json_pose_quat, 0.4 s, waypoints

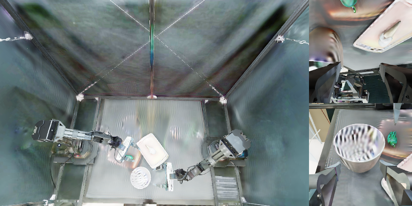R -176 -32 130, 0 81 -58, 100 -1 -1, 67. L -50 85 132, -22 -63 -75, 93 -36 3, 67. Camera -231 -12 1238, 45 -1 -89, 2 -100 2
{"right": {"position": [-0.176, -0.032, 0.130], "rotation": [0.325, -0.633, -0.625, -0.321], "gripper": 0.067}, "left": {"position": [-0.050, 0.085, 0.132], "rotation": [0.211, 0.773, 0.524, -0.288], "gripper": 0.067}}

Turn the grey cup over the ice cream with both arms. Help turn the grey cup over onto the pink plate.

{"right": {"position": [-0.178, -0.033, 0.127], "rotation": [0.324, -0.631, -0.628, -0.320], "gripper": 0.068}, "left": {"position": [-0.119, 0.136, 0.151], "rotation": [0.280, 0.671, 0.576, -0.375], "gripper": 0.068}}
